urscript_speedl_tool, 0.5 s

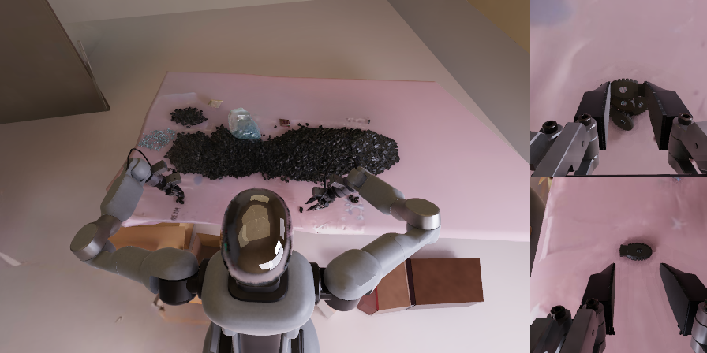R 202 1234 662, -63 77 -2, -1 2 100, 36. L -410 1213 724, 38 91 16, 37 0 -93, 29. Camera 1273, 0 83 56, 100 0 0

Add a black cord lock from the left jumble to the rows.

speedl(in_tool([-0.015, 0.013, -0.059, -0.03, -0.06, 0.05]), a=5) # right
rq_move(146) # right
speedl(in_tool([0.072, 0.046, 0.020, -0.02, 0.01, 0.05]), a=5) # left
rq_move(196) # left
